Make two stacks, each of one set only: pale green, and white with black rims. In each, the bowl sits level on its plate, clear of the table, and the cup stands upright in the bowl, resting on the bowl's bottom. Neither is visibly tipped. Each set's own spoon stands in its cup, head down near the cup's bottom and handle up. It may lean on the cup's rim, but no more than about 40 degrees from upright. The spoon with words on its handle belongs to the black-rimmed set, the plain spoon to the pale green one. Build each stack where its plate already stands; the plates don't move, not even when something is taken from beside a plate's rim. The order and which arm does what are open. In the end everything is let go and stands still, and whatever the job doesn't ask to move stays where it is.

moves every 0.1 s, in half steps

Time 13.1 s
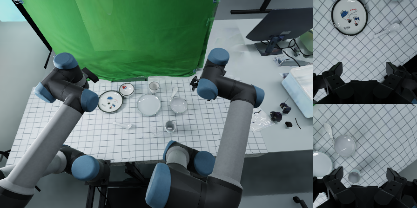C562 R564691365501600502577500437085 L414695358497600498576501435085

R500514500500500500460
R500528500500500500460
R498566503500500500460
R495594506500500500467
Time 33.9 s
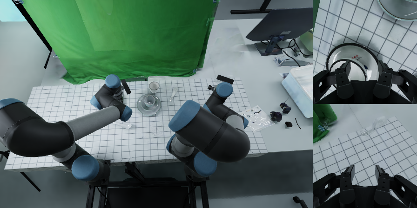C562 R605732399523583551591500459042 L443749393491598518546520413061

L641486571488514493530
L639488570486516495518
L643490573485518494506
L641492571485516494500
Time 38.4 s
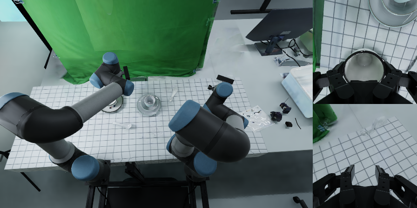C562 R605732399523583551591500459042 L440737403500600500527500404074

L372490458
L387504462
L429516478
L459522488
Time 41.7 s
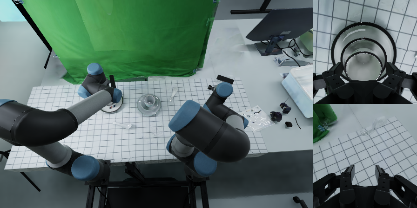C562 R605732399523583551591500459042 L421748396501600500527500404085

L509442474504512488460
L514458453506516482460
L524488423506524472460
L528506411506530465473
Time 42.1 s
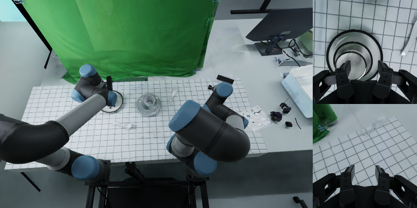C562 R605732399523583551591500459042 L424743386514599502515500401049

L530526398504536458488
L529532400502538457500
L529540400499538457500
L531544401498538459500
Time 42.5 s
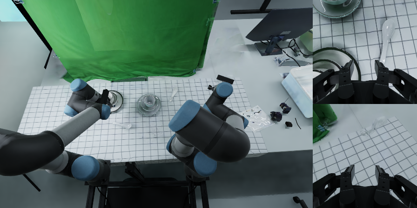C562 R605732399523583551591500459042 L430749368540591496491500400042

L527544413496532465500
L521544424496526472500
L513534452497514483500
L507528470498508489500
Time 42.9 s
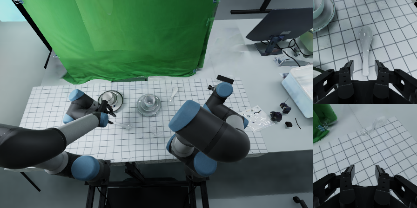C562 R605732399523583551591500459042 L433756356553584487477500403042

L502514491
L501508496
hold
hold
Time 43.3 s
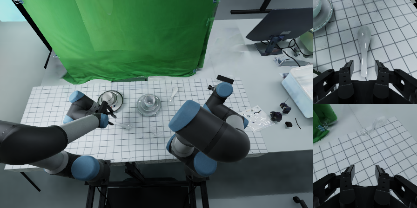C562 R605732399523583551591500459042 L434758354555583486476500403042

hold
hold
L503510500500502500500
L507522500
L512536497
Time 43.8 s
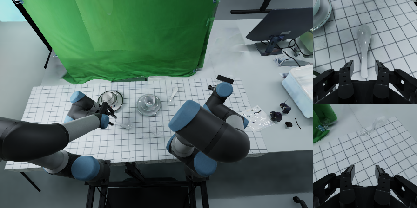C562 R605732399523583551591500459042 L435760354554583486475500403042

L515542496500502500500
L514536495
L511526498
L507514498
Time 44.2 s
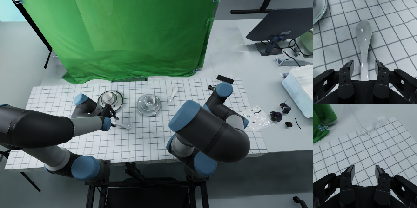C562 R605732399523583551591500459042 L437766354554583486474500403042

L506510499
L504504498500500500460
L503502500500500500460
L501500498500500500460
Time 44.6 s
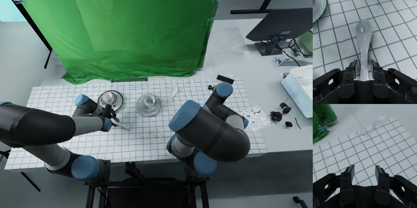C562 R605732399523583551591500459042 L437767354554583486474500403021

L500500500500500500473
L500500500500500500486
L500500500500500500485
L500490500500500500485
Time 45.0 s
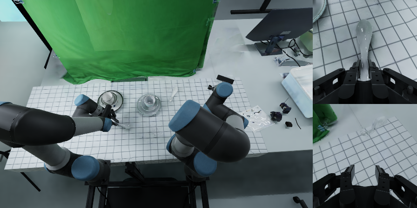C562 R605732399523583551591500459042 L437767354554583486474500403015

L500480500
L505454504503494510490
L510436507505490516490
L524412518507480530490
